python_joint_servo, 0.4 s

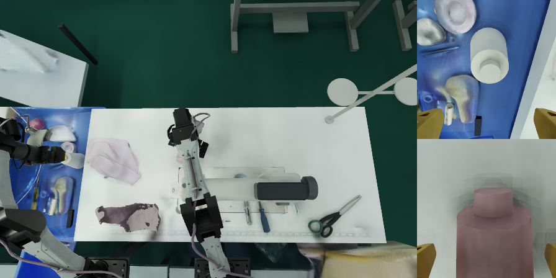R joints 14 139 121 -68 -4 35, 469 -98 32, 4 8 -100, -35 -93 -9, 92. L joints 26 138 131 -85 1 21, 414 428 87, -2 -2 -100, 8 -100 2, 73. Camera 296 -202 928, 22 3 -98, 0 -100 -3
right.servo_j([0.249, 2.433, 2.114, -1.195, -0.064, 0.611])
right.gripper.move(0.092)
left.servo_j([0.451, 2.405, 2.280, -1.477, 0.015, 0.367])
left.gripper.move(0.073)

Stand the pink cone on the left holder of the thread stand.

right.servo_j([0.266, 2.433, 2.084, -1.187, -0.038, 0.616])
left.servo_j([0.451, 2.388, 2.274, -1.470, 0.020, 0.368])
left.gripper.move(0.074)
